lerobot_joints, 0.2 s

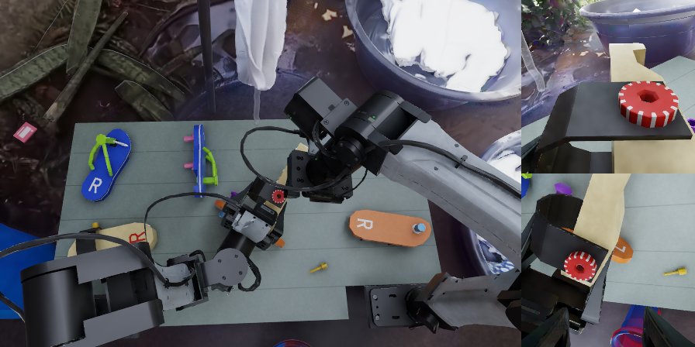R joints 43 95 83 -72 -16 49, 204 -85 311, -11 27 -96, -11 -96 -26, 47. L joints -75 117 31 74 -44 -2, 218 -27 228, 85 -50 -15, -52 -85 -11, 75. Camera 55 3 883, 31 -3 -95, -3 -100 2
{"right_j1.pos": 42.7, "right_j2.pos": 95.0, "right_j3.pos": 83.0, "right_j4.pos": -72.0, "right_j5.pos": -15.9, "right_j6.pos": 48.9, "right_grip.pos": 48, "left_j1.pos": -74.9, "left_j2.pos": 116.9, "left_j3.pos": 30.6, "left_j4.pos": 74.1, "left_j5.pos": -43.8, "left_j6.pos": -2.0, "left_grip.pos": 76}

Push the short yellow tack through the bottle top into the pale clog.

{"right_j1.pos": 41.3, "right_j2.pos": 92.3, "right_j3.pos": 77.5, "right_j4.pos": -70.0, "right_j5.pos": -17.2, "right_j6.pos": 32.2, "right_grip.pos": 43, "left_j1.pos": -74.9, "left_j2.pos": 116.9, "left_j3.pos": 30.6, "left_j4.pos": 74.1, "left_j5.pos": -43.8, "left_j6.pos": -2.0, "left_grip.pos": 35}
